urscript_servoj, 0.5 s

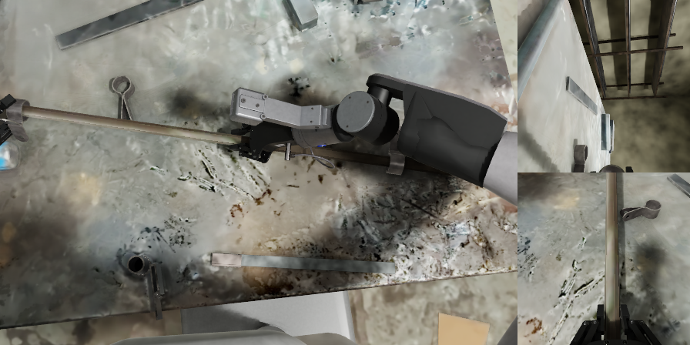R joints 69 50 -98 -100 57 17 22, 407 1 62, 17 74 -65, 97 -22 0, 20. L joints -40 71 72 -61 -136 45 -46, 493 381 106, 67 -72 -17, 9 -14 99, 36. Camera 139 -37 873, 24 1 -97, -10 -99 -4
servoj([1.2104, 0.8738, -1.7027, -1.7532, 0.9901, 0.2970, 0.3759]) # right
rq_move(184) # right
servoj([-0.6958, 1.2473, 1.2648, -1.0594, -2.3744, 0.7894, -0.8035]) # left
rq_move(124) # left

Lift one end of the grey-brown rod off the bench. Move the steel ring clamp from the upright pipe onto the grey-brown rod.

rq_move(255) # right
servoj([-0.6584, 1.2735, 1.2697, -1.1909, -2.4302, 0.6946, -0.7522]) # left
rq_move(255) # left
